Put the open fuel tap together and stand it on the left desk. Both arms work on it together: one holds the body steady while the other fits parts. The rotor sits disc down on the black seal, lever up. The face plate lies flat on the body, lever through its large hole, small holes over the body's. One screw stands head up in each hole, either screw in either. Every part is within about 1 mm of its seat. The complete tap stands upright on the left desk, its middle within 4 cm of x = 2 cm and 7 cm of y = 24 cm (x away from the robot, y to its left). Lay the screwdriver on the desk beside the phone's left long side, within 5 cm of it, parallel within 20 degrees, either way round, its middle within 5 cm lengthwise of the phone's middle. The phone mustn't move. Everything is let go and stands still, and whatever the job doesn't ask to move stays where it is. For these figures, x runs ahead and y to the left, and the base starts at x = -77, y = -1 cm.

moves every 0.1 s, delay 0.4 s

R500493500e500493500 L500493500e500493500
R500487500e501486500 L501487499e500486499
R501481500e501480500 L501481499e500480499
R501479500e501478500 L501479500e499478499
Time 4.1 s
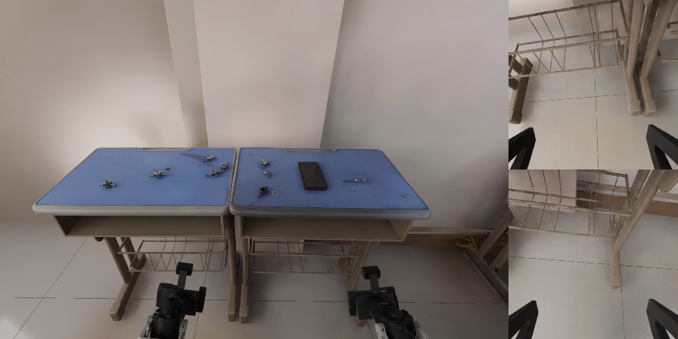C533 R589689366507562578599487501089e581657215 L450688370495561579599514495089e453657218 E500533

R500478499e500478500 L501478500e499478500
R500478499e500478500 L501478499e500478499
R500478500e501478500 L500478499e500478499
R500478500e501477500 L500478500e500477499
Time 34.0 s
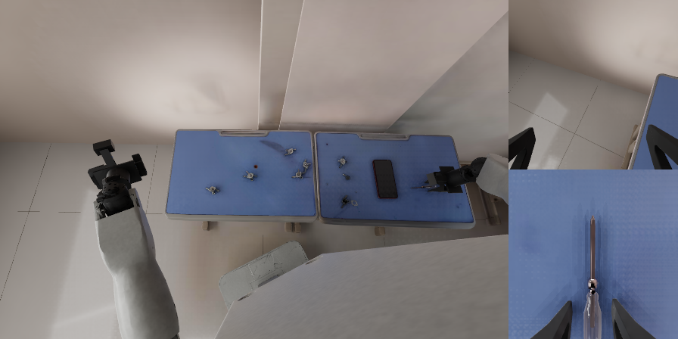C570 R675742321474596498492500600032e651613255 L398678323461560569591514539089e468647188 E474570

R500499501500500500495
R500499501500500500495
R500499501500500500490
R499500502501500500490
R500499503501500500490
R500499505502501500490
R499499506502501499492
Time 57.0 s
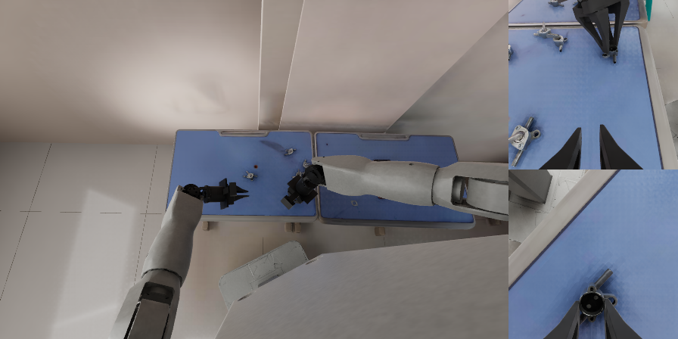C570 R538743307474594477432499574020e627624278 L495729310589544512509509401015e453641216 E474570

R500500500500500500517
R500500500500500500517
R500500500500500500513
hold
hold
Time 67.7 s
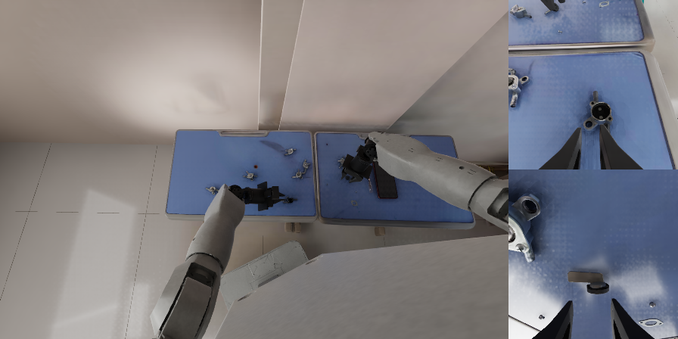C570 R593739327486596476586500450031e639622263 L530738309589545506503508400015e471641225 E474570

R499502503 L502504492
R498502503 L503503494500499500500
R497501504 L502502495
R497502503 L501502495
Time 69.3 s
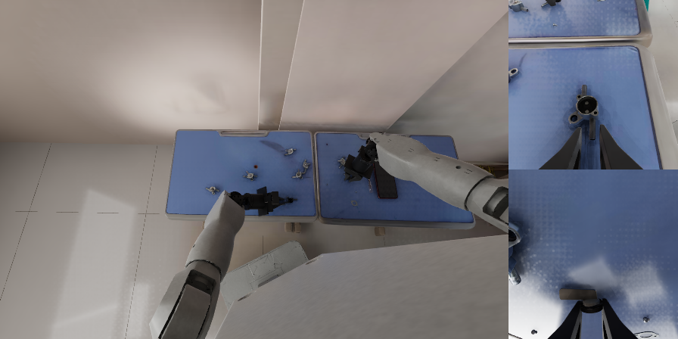C570 R595742328486596476586500449016e638623263 L530741305589545509506509401015e471643221 E474570

hold
R499492498502496499500 L501500501
R498485497505493498500 L503501501
R494487496508488497500 L503501502
R498494494510485495500 L503501502
R496498493510484496500 L504499503
R495499493510484497500 L503499504
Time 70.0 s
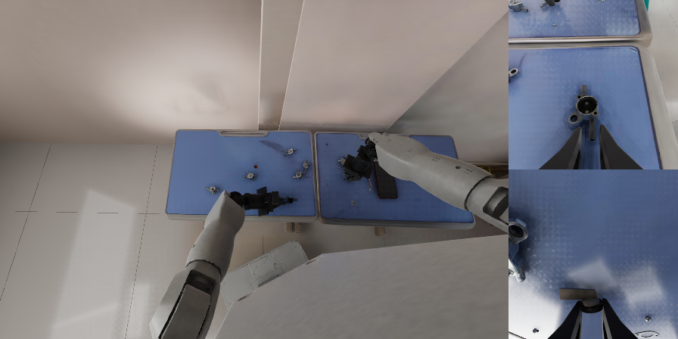C570 R592740328488597478588501453016e639622263 L530742305589546509506508401015e471642221 E474570

R494498493511483497500 L502499503
R495497496511484498500 L501500501
R495497495511484499500
R496498495511484499500
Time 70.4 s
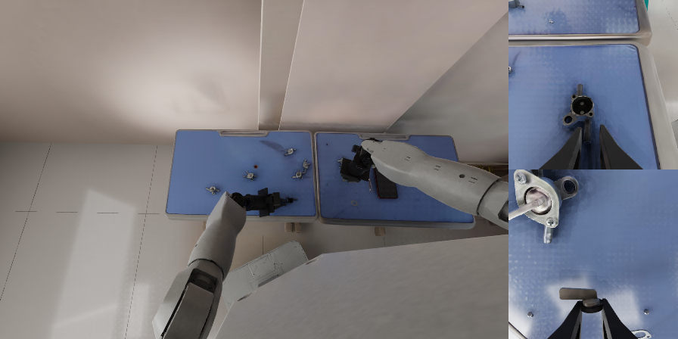C570 R591739326496599489596500471016e643619261 L532742305589546509506508400015e472642222 E474570

R496498494511484499500
R495498494511484500500
R495498494512483502500
R496498495511484502500 Le495498503
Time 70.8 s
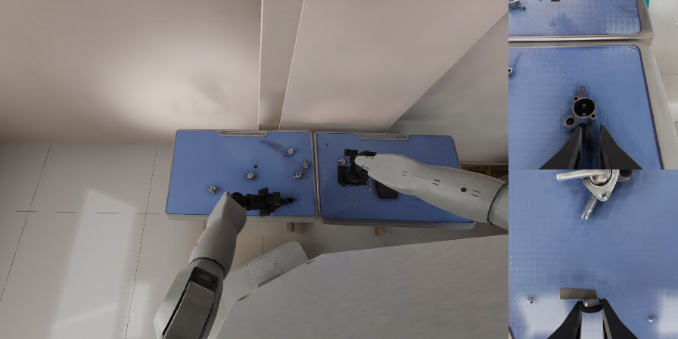C570 R588739324500600508600500497016e647615260 L532742305589545509506508401015e473642223 E474570

R498498494511484502500 Le494498503
R496497495511484503500 L497499501
R496498495510484504500 L497499502
R497498495510484504500 L498499501
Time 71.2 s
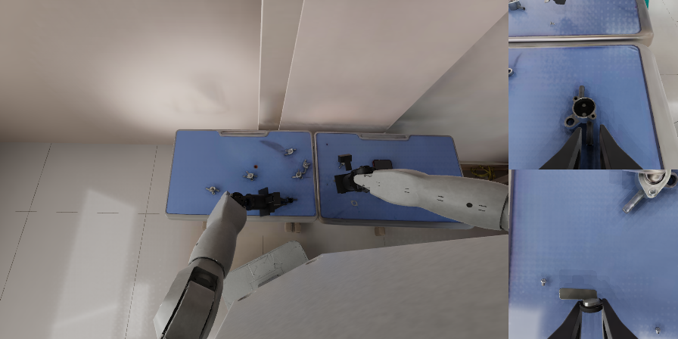C570 R586739321495597523598500521016e651612259 L533742305589545509506509401015e472642223 E474570

R497498496510484505500
R497498495510484505500
R498499495510484506500
R498500496509484506500
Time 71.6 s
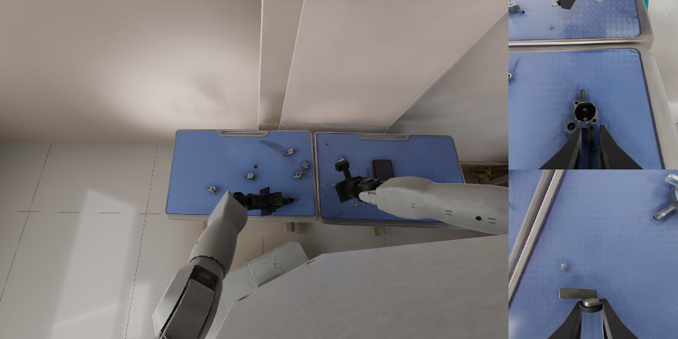C570 R583738319484593534591501541016e654609259 L533742305589545509505509401015e472642224 E474570

R499500496508484506500
R498499497508484507500
R497499497508484508500
R497499497508484508500
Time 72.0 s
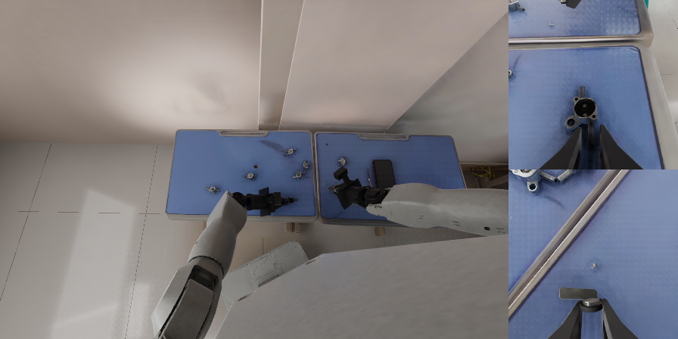C570 R579738316464584541577501564016e656606260 L532742305589545509505509401015e471642224 E474570

R496498499507484509500
R495499499506484509500
R496499499506485509500e493508497
R495499499506485510500e491510497
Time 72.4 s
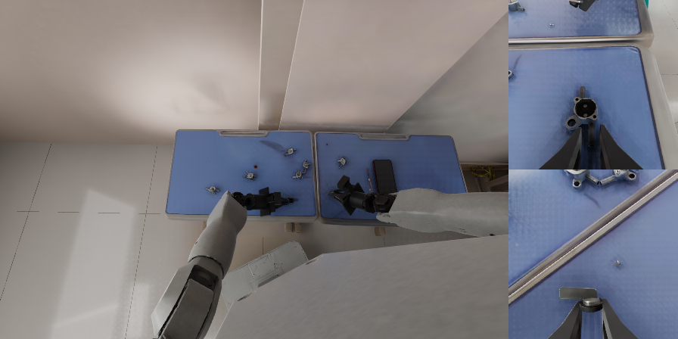C570 R577738312445574539559501580016e656606260 L533742305589545509505509401015e471642224 E474570

R493500496504485511500
R493502493503484511500 Le495498503
R493501497504484511500 Le495498503
R492499500504484511500 L497500502
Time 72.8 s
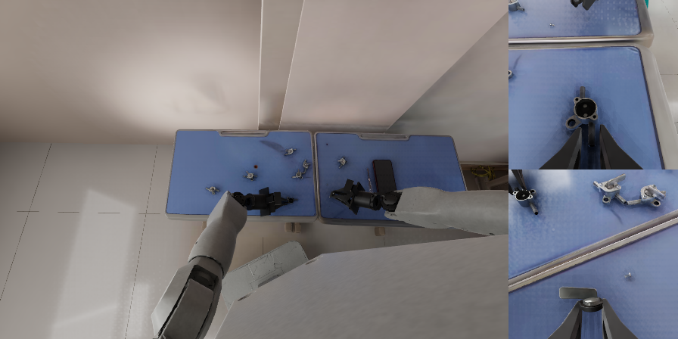C570 R577737313430564532541500591016e655607261 L533742305589545509505509401015e471642224 E474570

R492501502502485511500 L498500501
R493503502502486510500 L502499499
R494503503501493506500e481517497 L502499498
R494503502501498502500e488512493
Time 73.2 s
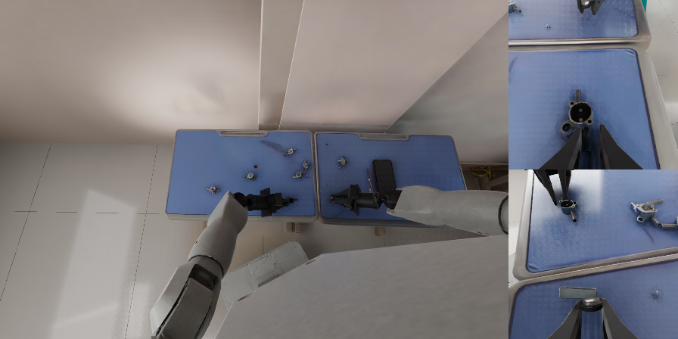C570 R574737308413548513515501599016e649614261 L533742305589545509505509401015e470642224 E474570

R497503499500499501500
R500506492
R500504497
R499502500
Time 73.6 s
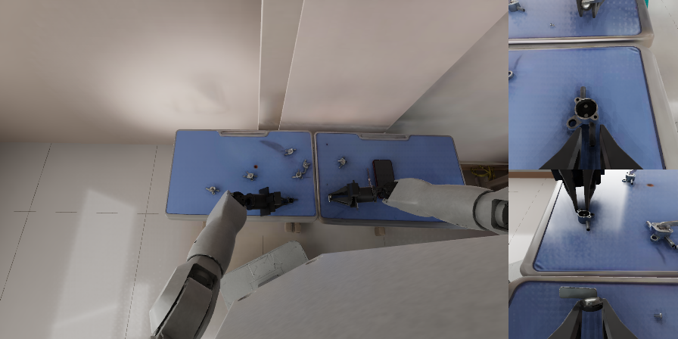C570 R573738311408540503503499600016e642620263 L532742305589545509505509401015e470642224 E474570

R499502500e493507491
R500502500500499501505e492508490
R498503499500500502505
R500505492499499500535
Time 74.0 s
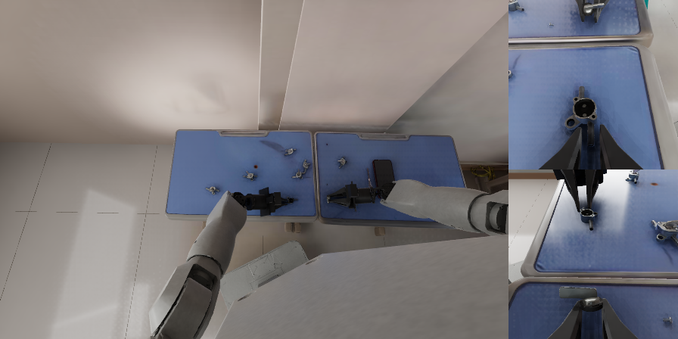C570 R572740308408540501501500600014e640622261 L533742305589545509505509401015e470642224 E474570

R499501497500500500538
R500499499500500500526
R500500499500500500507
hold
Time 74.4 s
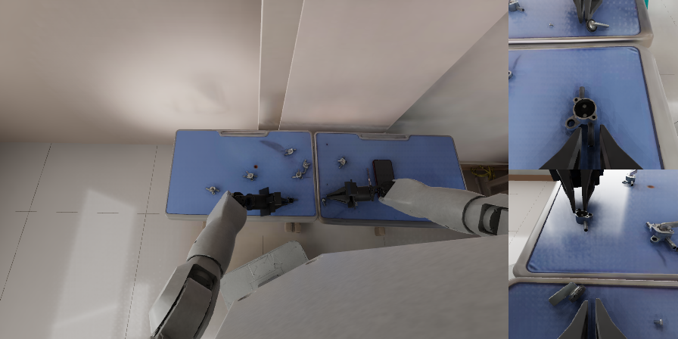C570 R572741309408538501501499600018e637624259 L533742305589545509505509401015e470642224 E474570

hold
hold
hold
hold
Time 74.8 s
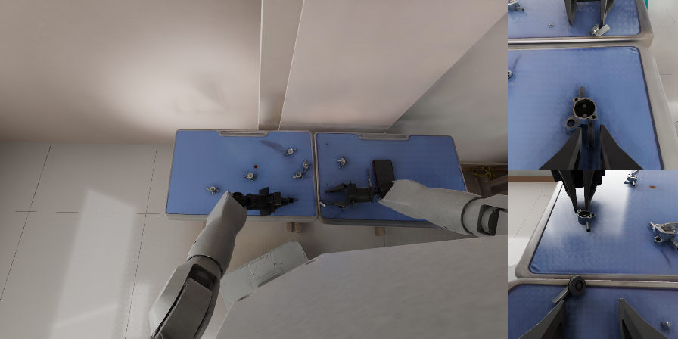C570 R571741309408538501501499600043e637624259 L533742305589545509505509401015e470642224 E474570

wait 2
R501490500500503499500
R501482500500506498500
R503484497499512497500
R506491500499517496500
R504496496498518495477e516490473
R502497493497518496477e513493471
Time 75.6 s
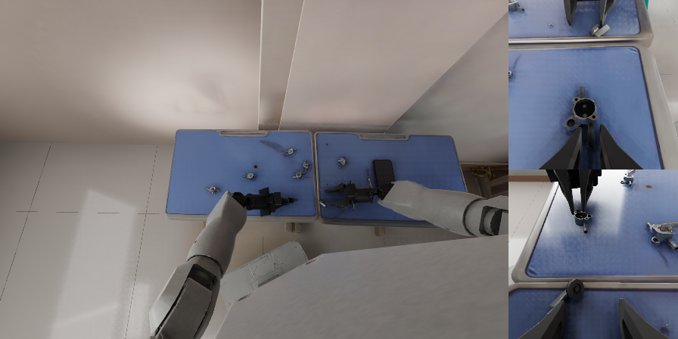C570 R569738308408538505505500600043e640622257 L533742305589545509505509401015e470642224 E474570

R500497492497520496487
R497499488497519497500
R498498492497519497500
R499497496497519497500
